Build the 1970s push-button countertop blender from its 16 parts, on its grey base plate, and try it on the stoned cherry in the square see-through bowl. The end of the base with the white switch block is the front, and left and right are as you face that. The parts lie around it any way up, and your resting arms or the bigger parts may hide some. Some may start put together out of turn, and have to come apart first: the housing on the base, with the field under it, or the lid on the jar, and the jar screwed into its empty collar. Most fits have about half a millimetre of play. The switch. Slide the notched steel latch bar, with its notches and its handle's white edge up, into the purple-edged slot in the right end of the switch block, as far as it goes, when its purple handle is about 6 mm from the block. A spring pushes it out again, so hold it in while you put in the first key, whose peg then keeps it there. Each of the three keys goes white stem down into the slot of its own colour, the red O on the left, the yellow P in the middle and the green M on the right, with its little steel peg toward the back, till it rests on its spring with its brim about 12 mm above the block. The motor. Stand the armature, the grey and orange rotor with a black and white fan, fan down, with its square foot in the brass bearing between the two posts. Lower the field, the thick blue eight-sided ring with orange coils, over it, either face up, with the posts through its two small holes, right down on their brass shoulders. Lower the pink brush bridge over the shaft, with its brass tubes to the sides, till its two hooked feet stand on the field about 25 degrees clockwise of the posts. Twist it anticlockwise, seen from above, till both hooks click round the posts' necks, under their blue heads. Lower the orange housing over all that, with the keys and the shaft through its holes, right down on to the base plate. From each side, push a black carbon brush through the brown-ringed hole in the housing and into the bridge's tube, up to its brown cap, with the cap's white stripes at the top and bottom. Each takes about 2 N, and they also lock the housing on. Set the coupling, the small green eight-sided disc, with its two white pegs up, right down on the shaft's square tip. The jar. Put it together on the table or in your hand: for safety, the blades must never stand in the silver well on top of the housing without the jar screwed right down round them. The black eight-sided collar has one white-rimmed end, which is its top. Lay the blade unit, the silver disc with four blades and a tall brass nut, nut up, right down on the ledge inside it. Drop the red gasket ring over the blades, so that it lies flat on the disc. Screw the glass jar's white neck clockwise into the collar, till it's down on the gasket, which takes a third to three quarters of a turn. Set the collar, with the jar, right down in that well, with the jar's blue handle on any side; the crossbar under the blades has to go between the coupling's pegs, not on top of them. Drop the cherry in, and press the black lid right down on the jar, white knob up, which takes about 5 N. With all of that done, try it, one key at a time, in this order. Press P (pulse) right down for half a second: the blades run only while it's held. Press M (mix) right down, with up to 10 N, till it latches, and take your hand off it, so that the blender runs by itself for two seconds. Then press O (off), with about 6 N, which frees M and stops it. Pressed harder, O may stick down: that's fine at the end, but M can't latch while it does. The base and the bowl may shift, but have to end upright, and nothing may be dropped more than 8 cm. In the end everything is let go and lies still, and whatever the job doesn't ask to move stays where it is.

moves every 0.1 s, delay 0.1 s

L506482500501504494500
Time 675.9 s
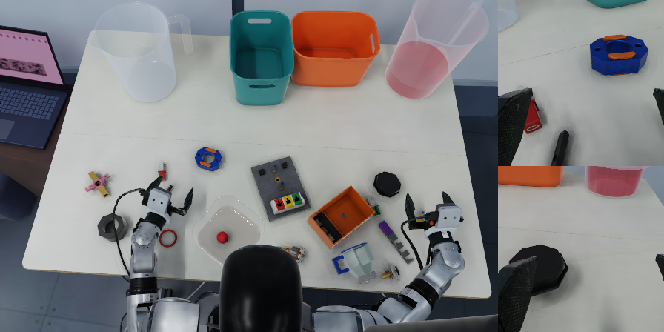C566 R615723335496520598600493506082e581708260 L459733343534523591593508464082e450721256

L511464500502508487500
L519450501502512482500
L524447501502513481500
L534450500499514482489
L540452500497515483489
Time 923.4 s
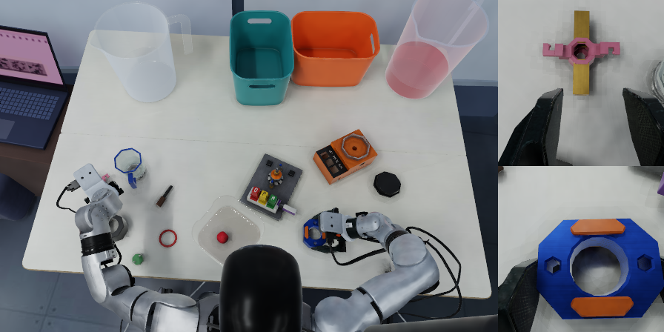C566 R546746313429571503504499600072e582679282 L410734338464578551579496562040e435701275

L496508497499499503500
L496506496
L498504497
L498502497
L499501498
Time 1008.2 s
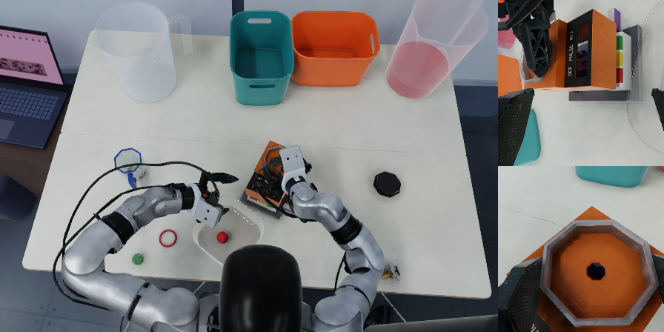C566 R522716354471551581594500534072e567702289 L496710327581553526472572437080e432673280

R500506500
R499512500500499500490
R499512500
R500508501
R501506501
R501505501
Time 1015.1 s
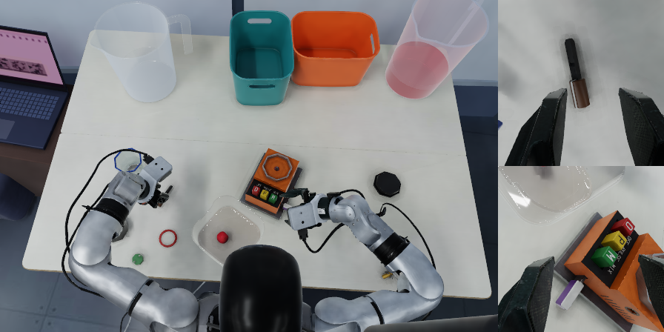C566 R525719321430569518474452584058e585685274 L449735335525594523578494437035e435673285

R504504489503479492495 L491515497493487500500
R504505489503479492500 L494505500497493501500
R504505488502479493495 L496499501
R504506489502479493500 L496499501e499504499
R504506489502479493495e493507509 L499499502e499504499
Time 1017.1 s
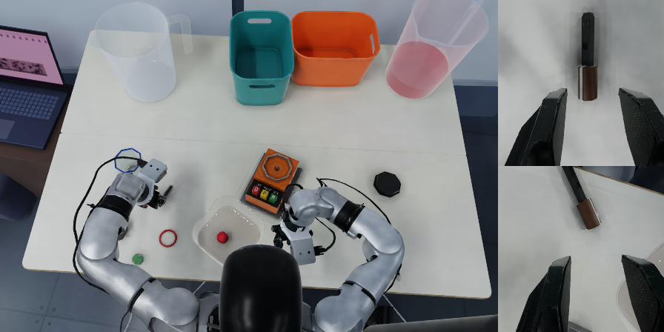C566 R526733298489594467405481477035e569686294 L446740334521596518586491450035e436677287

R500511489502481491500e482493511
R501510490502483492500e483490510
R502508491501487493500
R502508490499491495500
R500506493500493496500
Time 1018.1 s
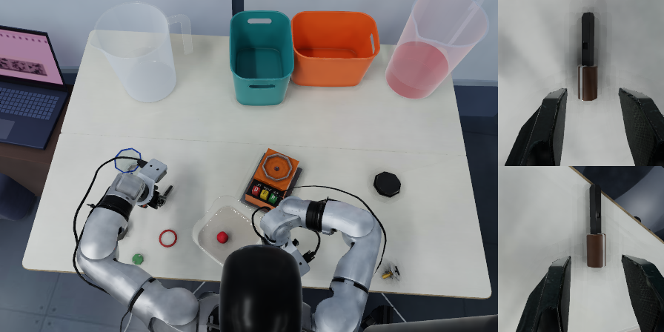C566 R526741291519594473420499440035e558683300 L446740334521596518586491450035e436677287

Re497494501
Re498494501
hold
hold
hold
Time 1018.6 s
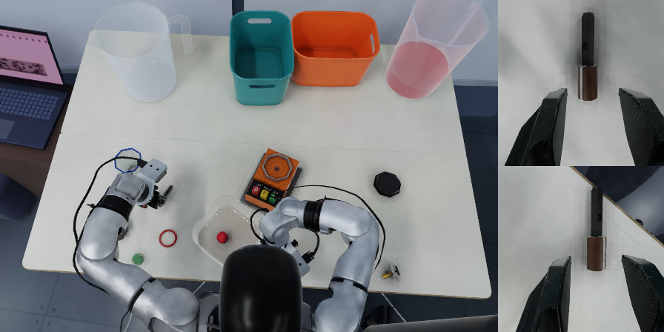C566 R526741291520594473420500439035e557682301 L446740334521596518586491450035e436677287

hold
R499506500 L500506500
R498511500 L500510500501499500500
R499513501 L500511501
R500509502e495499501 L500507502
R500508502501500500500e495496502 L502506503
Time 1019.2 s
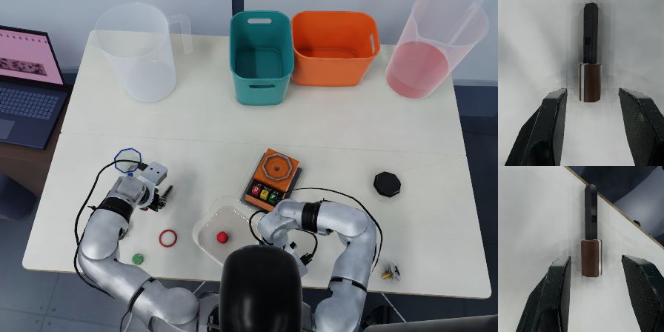C566 R525744290519594471420498441035e556684301 L446743334520596518587491451035e436679287

R502508502 L501506502
R502509502 L500507502
R501509502 L500507501
R501509502 L500507501
R501506502 L499504501
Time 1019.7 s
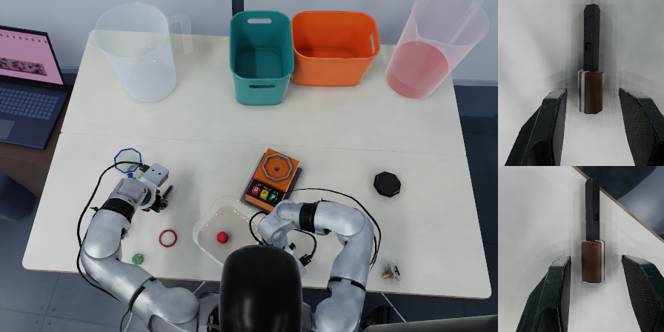C566 R525747291519594471419498441035e555684301 L446746334521596518587490451035e437681288

R501502502 L500502501
R501501501500500499465 L500501500501499501465
R501501501500500499465 L500501500500499501465
R500501500500500500480 L501500500500500500479
R500501500500500500485 L501499499500500500485
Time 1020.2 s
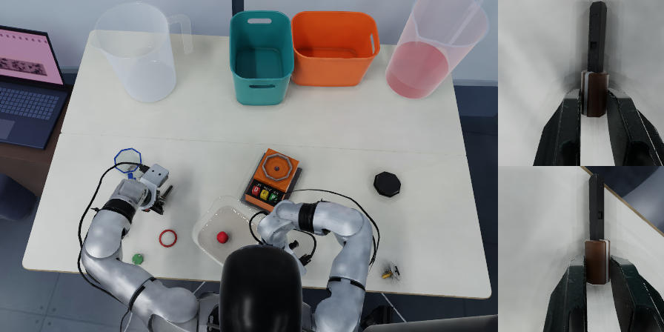C566 R526748291520594472420499441015e554685301 L446747334520596519587492452015e437681288

R500501500500500500485 L501499500500500500485
R500501500500500500485 L500499500500500500485
hold
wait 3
R500489500 L500488500
R500477500 L500476500
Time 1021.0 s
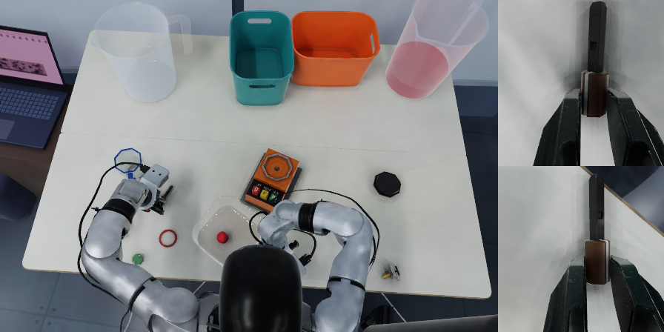C566 R526748291520594472420499441015e555684301 L446747334520596519587492451015e437681288

R500472503501508503490 L508475505504505501490
R499475504500515505490 L516480510508511502490
R499482508502520507490 L522488517512516504490
R497484510503520508490 L523491522514517505490
R498487512504521508490 L525495523515518505490
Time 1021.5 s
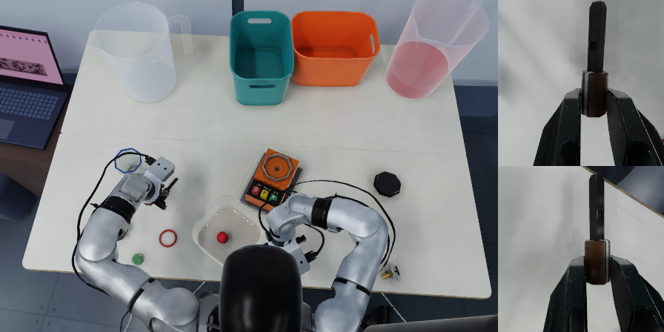C566 R527740295511596474410498456015e561678299 L451738338520595526581499441015e436677287

R498488514504521508490 L528496523514519505490
R500489515505521509490 L529496523514520505490
R501489516505520509490 L528496522514520505490
R502490516506520509490 L527497521513520505490
R503491518506520508490 L527497520513520505490
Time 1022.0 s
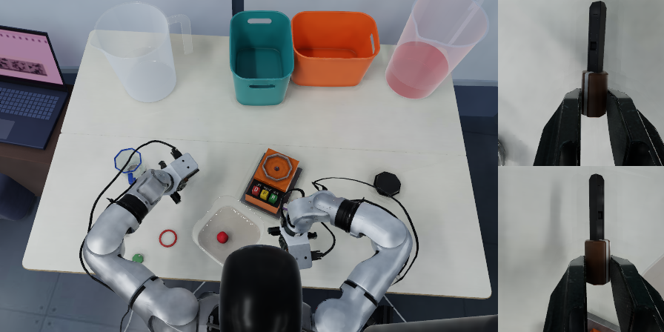C566 R529736302493598482401490487015e570675293 L462737346523589538561517422015e439679290

R505492519507520508490 L527497519513520505490
R505493520507519508490 L525496519513519505490
R507494521508519508490 L524496519513519505490
R508494521508519508490 L524496518513520505490
R509494521509520508490 L523496517513520506490
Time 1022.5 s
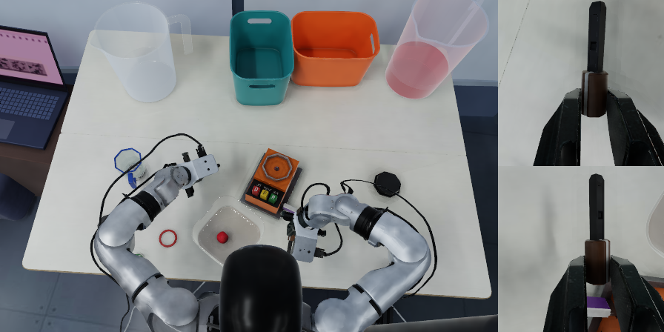C566 R532733310477597496404478517015e577674287 L475737353531583546534535413015e442681294

R509494521508520508490 L523495517513520506490
R509495521508519508490 L522495517513519506490
R509495522508519508490 L520495516513519505490
R510495521508520508490 L520495516513519505490
R510496521508520508490 L519495515513520506490
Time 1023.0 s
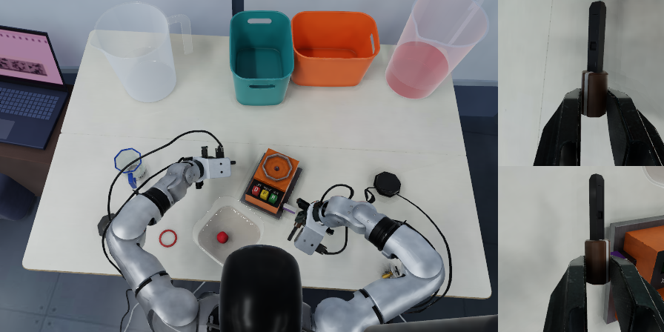C566 R537732318468594514416465542015e582673280 L484736359539577551506553415015e447684297

R511496520508520509490 L520495515513520507490
R510496519508520509490 L518495514513519507490
R511496518507520509490 L522495512512519507490
R509496517506520509490 L521495512513518507490
R509496516505521510490 L521496505509512504490e511506504
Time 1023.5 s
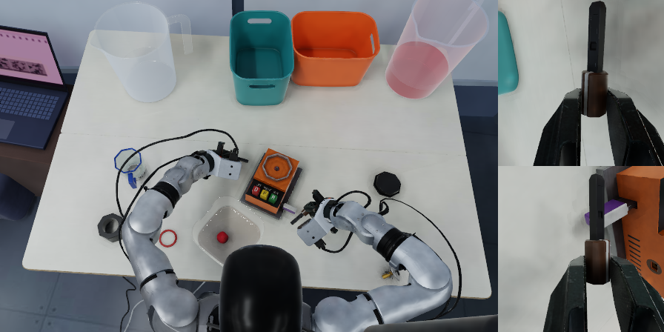C566 R542732326465587535437450559015e585674275 L494735364548571551478566429015e453686301

R509497515505522510490 L519497499505505502490
R509498515505522510490 L514496497
R509498514505522510490 L510497498
R510498513505522509490e503509496 L504497501
R509498512505522509490e502510497 L502497502
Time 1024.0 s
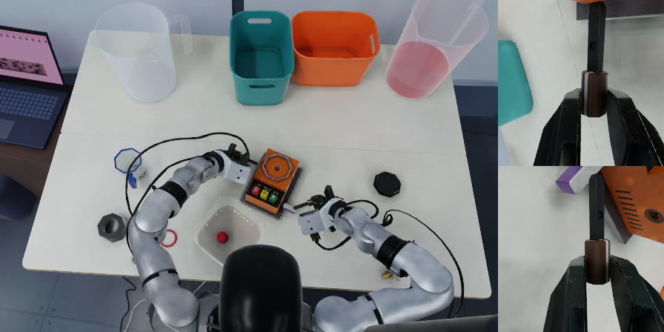C566 R546733332468579552465439571015e585675274 L499735364550570551470569434015e456687302

R508496513505522509490 L502497501
R506494514506521510490 L503497501
R507499510504522509490 L502497501
R507500509504523509490 L501498501
R506500508503523508490
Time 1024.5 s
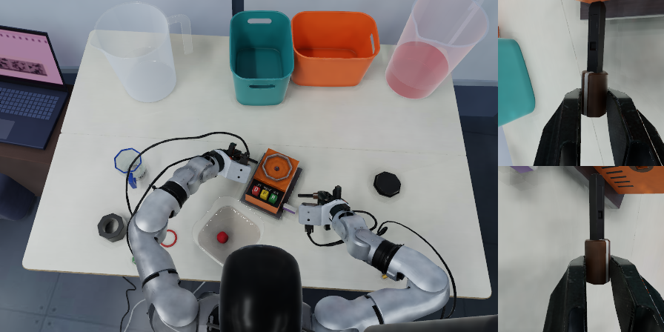C566 R550733337480571568500431572015e585681275 L500734364550569552471570435015e456687302

R507501507503523508490
R504502507503522508490
R502502508503523508490
R499499507502515505490
R499497506501508502490
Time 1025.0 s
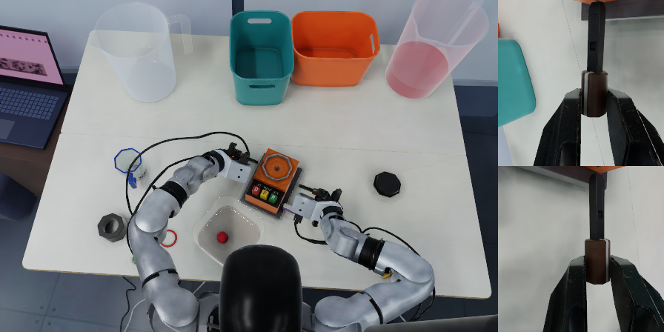C566 R550735339494567574527429566015e583687279 L500734364550569552471570435015e456687302

R497496505501503500490
R493496506
R493496506
R495496505
R497496503
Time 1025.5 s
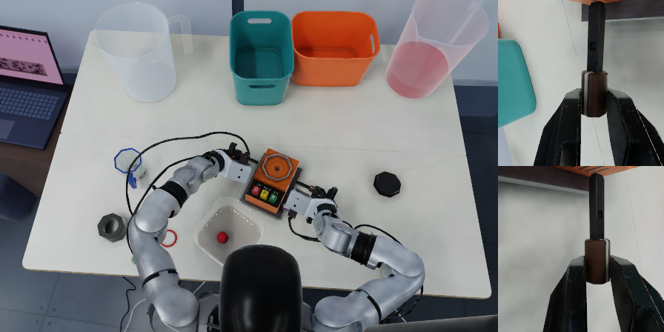C566 R548736341497567575530429564015e580690282 L500734364550569552471570435015e456687302

R499496502
R499495502
R499495502
R499496502
R499497502
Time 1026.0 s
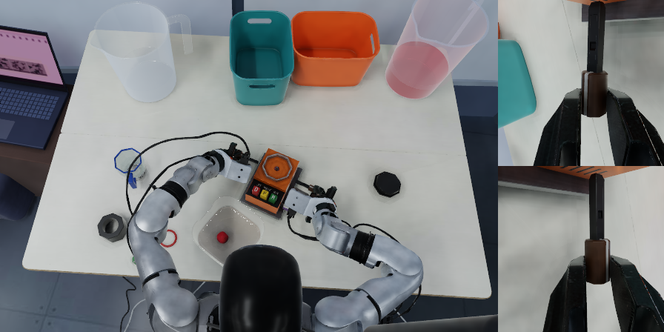C566 R548735341498566575530429564015e580690283 L500734364550569552471570435015e456687302

R499498501
hold
hold
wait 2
L502501499499502500490
L503501499499503499490
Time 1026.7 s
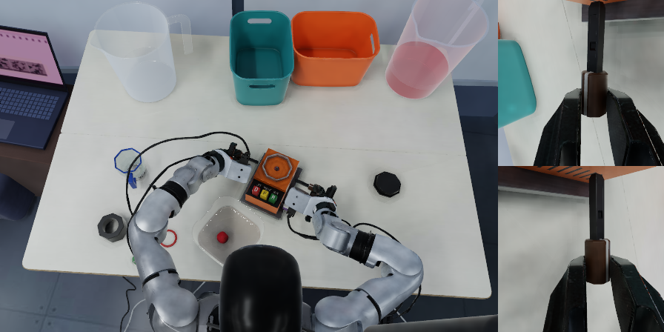C566 R548735341497566575531429563015e580690283 L500734364551569551470570435015e456687302

L503501499
L502500499
L502501499
hold
hold
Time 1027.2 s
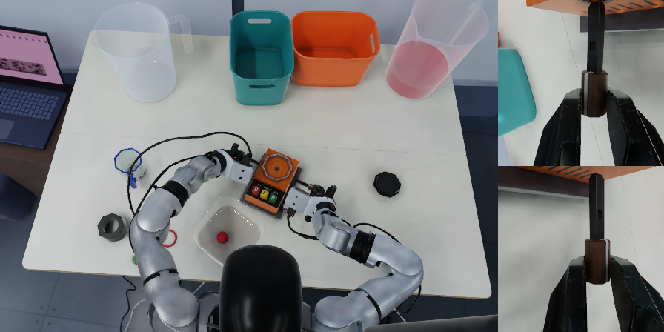C566 R548735341497566575531429563015e580690283 L502734363552569550469570435015e457688302

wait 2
L501500499
L503500498
L504501497
L503500499
L503500498
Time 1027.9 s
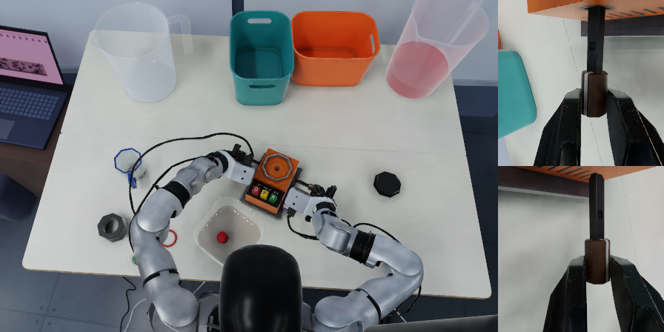C566 R548735341497566575531429563015e580690283 L503734363552569550470570435015e457688302

L503501498
L503501498
hold
hold
hold
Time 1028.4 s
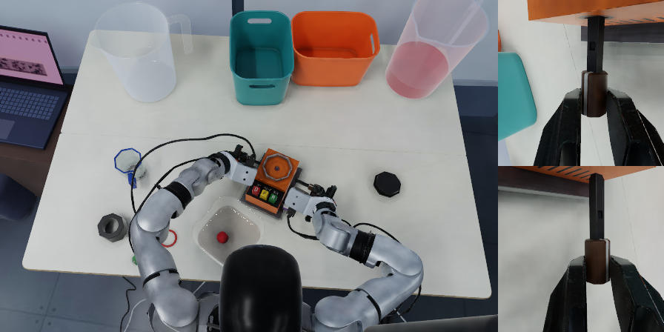C566 R548735341497566575531429563015e580690283 L504734362552569550470570435015e457688302

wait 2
L504501498
L507501496
L510501495
L512501494
L510501495
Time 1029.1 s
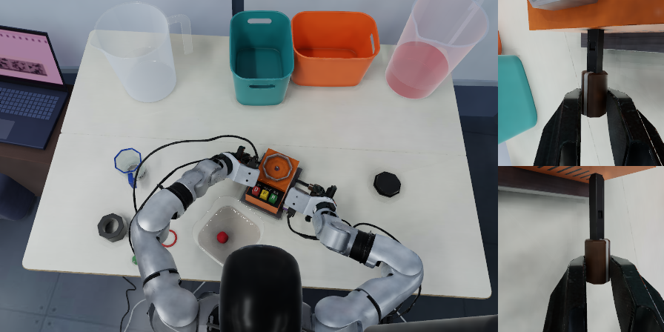C566 R548735341497566575531429563015e580690283 L505734362551569551470570435015e457687302

L511501494
L514500493499503498490
L517500491499504498490
L519499490498505497490
L522499489498506497490
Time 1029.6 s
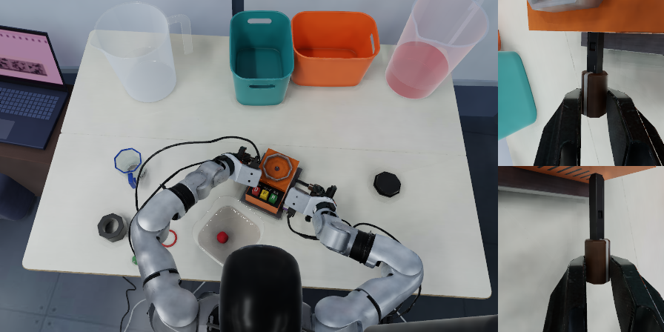C566 R548735341497566575531429563015e580690283 L506734362549569553471570435015e457687302

L521499489498507497490
L523499488498507497490
L525499487498507496490
L526499486498507496490
L526499486498507496490
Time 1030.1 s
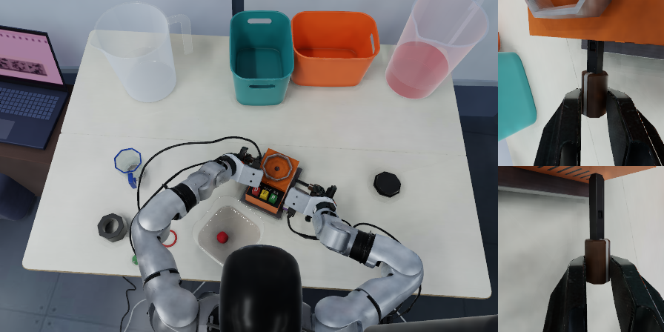C566 R548735341497566575531429563015e580690283 L506734362548570553471570434015e458687302

L527499486498508496490
L528499486498508496490
L527499486498508495490
L527499486498508495490
L526498486499509495490
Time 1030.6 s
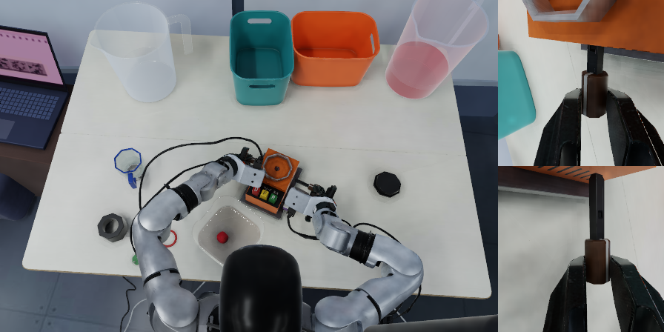C566 R548735341497566575531429563015e580690283 L507734361547570554472570434015e458687302

L526498486498509495490
L526498486498509495490
L526499486498509495490
L526499486498509495490
L525498487498509495490
L525498486498509495490
L525499486498509496490
L524499487498508496490
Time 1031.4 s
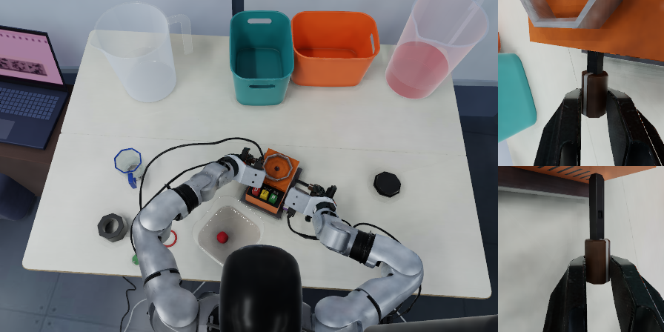C566 R548735341497566575531429563015e580690283 L508734361548570554471570434015e458687302

L523499487498508496490
L523499487498508496490
L523499487498508496490
L522499487498508496490
L522498487498508496490
L523499487498508496490
L522499487498508496490
L522499487498508496490
L523499487498508496490
L522498487498508496490
L500500500500500500490
hold
L502500499
L503500498
L504500498500501499514
L504500498500501499505
L503500498
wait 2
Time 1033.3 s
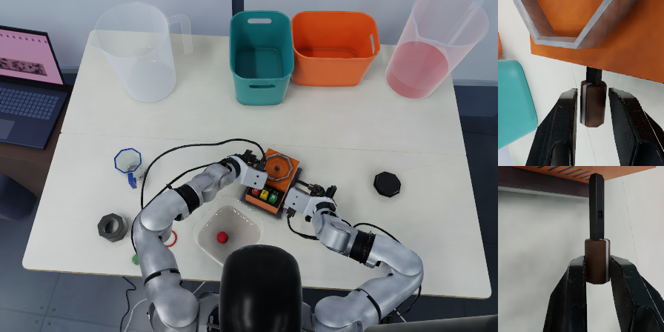C566 R548735341497566575531429563015e580690283 L509734360549569553471570435021e458687302

L498500501
L498500501
L497500500499502499500
L497500499499505498500
L497500499499504498495
L497501499499502499495
L498501500499500500492
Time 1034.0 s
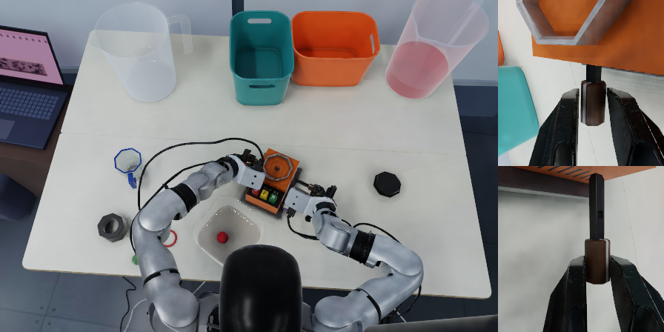C566 R548735341497566575531429563015e580690283 L509734360553568550470571436016e458687302

L498502500499500500493
L498502500499499500493
L498501500499499500495
L498501500499499501495
L499501500499499501506
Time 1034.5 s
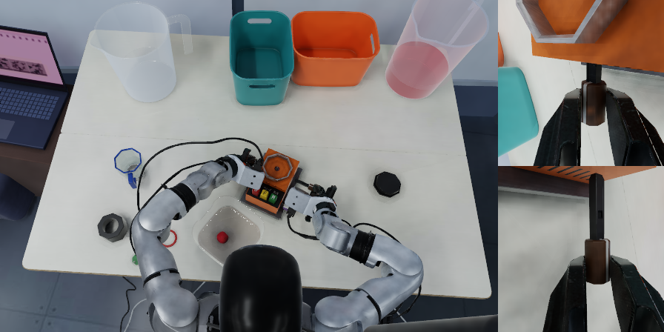C566 R548735341497566575531429563015e580690283 L509734360554568549470570436015e458687302

hold
hold
hold
L502500499500501500500
L505500497500502499500
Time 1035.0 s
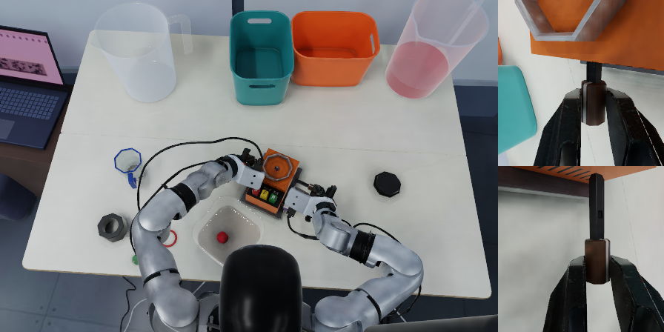C566 R548735341497566575531429563015e580690283 L509734360553569549470570435015e458687302

L505500497
L507500496
L508500496500503499500
L509500495500504499500
L510499495500504498500
L510499494499504498500
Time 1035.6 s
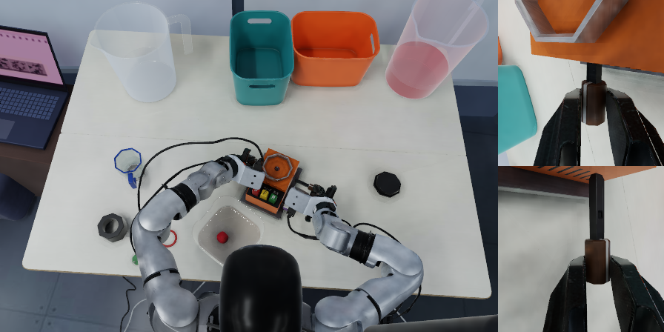C566 R548735341497566575531429563015e580690283 L509734360553569549470570435015e458687302

L510499495500504498500
L510499494500504498500
L511499494500504498500
L510499494499504498500
L509499495499504498500
L509499495499504498500
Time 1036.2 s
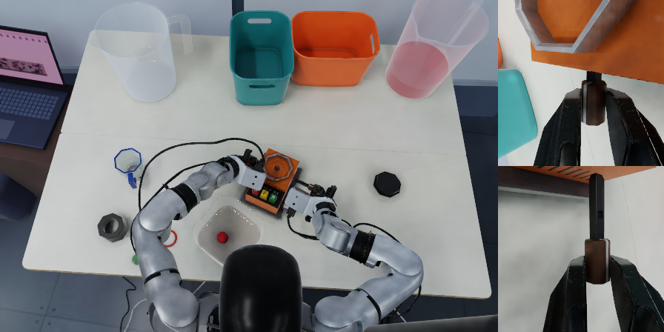C566 R548735341497566575531429563015e580690283 L510734359554569549469570435015e458688302

L509499495500504498500
L509499495500503499500
L508499496
L506500496
L505499497
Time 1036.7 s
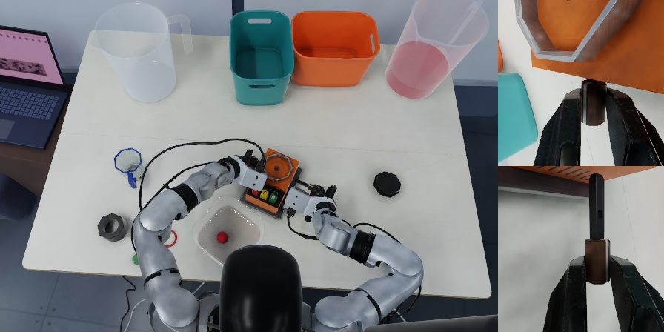C566 R548735341497566575531429563015e580690283 L511734359555568548469570436015e458688302

L504499498
L502500499
hold
hold
hold
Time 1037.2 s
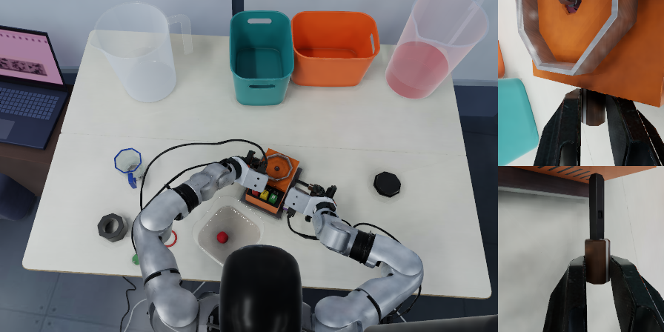C566 R548735341497566575531429563015e580690283 L512734358556568547469570436015e458688302

L499500500500500500514
L499500500500500500511
L498500502500499500506
L498500502
L498500502
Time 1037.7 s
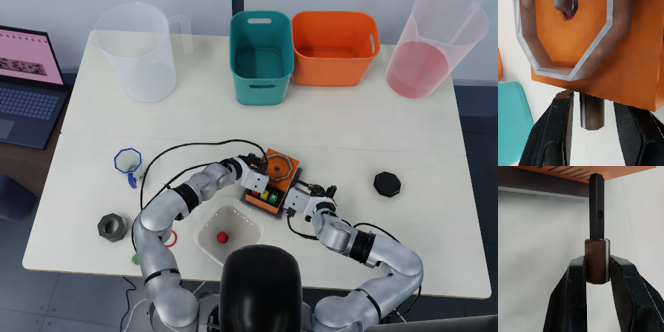C566 R548735341497566575531429563015e580690283 L513734357557568546468570436026e458688302

L498500502
L498499502
L499499501
L491498504
L484496508
L475495511
L468494514
L463496506497501502500
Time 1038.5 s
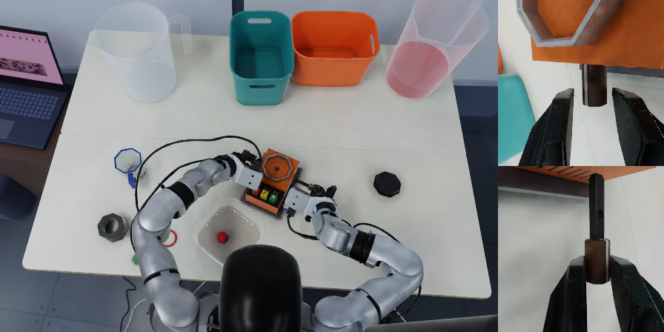C566 R548735341497566575531429563015e580690283 L508733360557569545467569436026e457687302

L458500498493502503500
L470502495494501503500
R499500501 L471503490493500500505
R498500502 L468505485491500498505
R498500502 L463505482490500497500
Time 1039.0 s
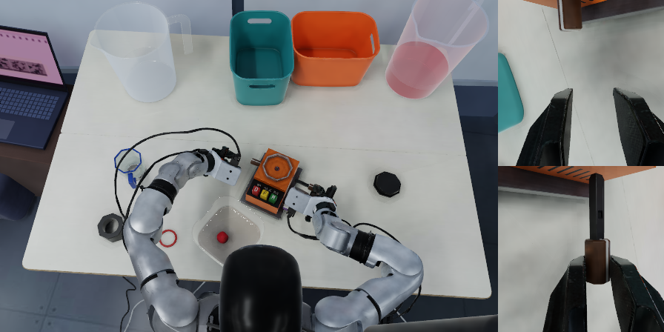C566 R548735342497566575531429563015e579690283 L494733359556574538464563431028e453686300

R497501502 L464503480491499494506
R497501502 L465502477492497491506
R497501502 L467502475492497489500
L470501474493497487505
L471499473494496485505
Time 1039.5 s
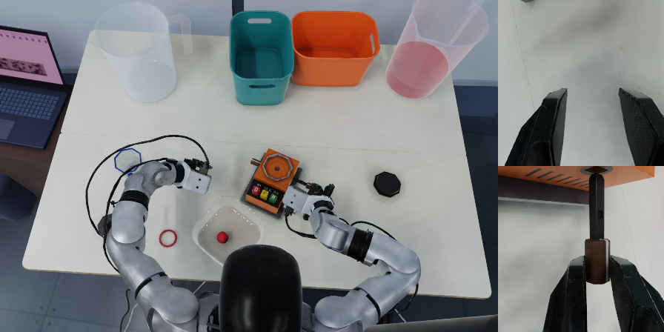C566 R547735342497566575531429563015e579690284 L479736349562573528471555422036e445688295

L472498475494495487500
L474497474494495488505
L473497473494495488500
L471497471494494488500
L471496471493493490500
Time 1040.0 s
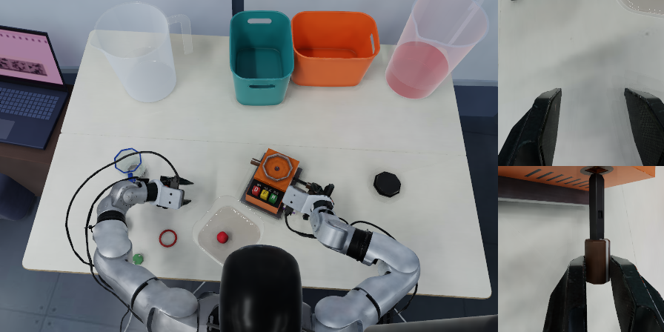C566 R546735343497566575531429563015e578690284 L467737336574563523486549414043e438692287

L469495470493493492500
L472497469492494493500
L482498480495496495500
L480497479494495497506
L476498474491494499507
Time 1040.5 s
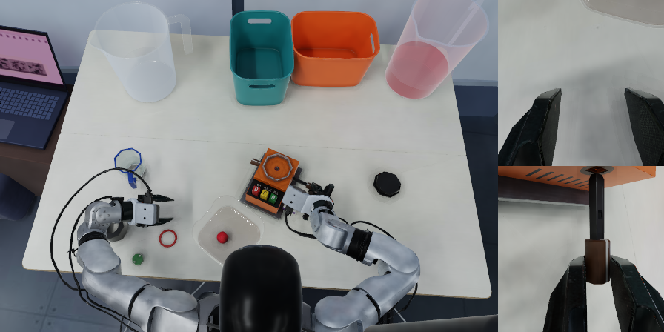C566 R546735342497566575531429563015e578690284 L456736325579557523497540408044e434693279

L472500466488493499500
L482499478492495499500
L480500477491495501500
L475500472489494503500
L470501465486492504500
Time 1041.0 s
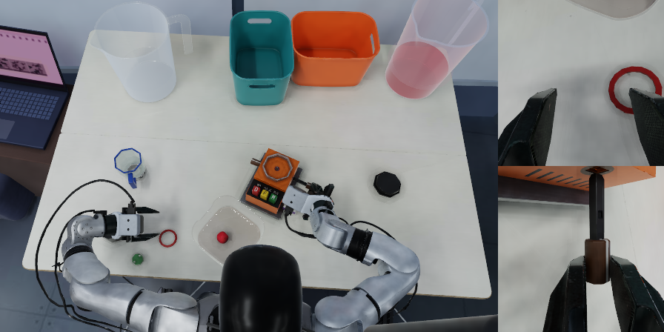C566 R546735342497566575531429563015e578690284 L448735315578559520503528404049e430690273

L472501466486492504500
L475501470487493505500
L478502473488494506500
L482502477489495505500
L485504479490495505500
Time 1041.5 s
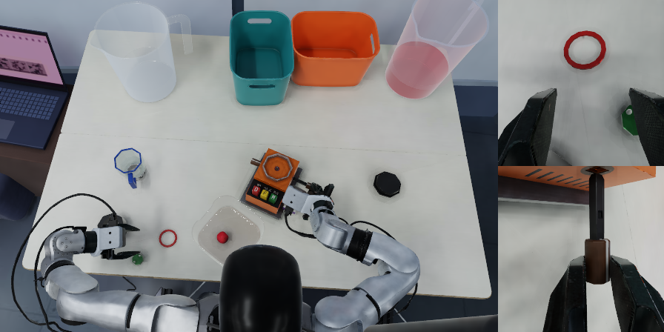C566 R546735342497566575531429563015e578690284 L437735303572568516511513401049e427685267

L486505481490495505500
L486505482491496505500
L488506482491497505500
L488505483492497505500
L488505483492497505500
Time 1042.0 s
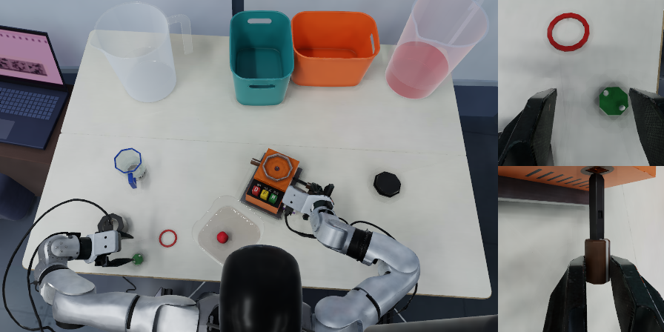C566 R546735342497566575531429563015e578690284 L435736300569571514513507401049e427682266

L489505484492497505500
L488504483492496505500
L490504485493497504500
L492503488495498503500
L493503491496498503500
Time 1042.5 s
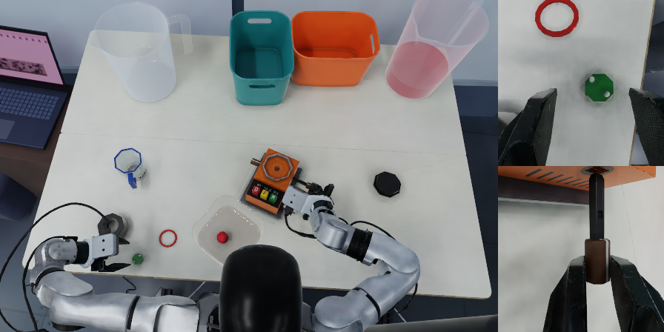C566 R546735342497566575531429563015e578690284 L433736297566574512515502401049e427681265

L493503491496498503500
L493503490496498503500
L493502490495499503500
L495502493497499502500
L497501496
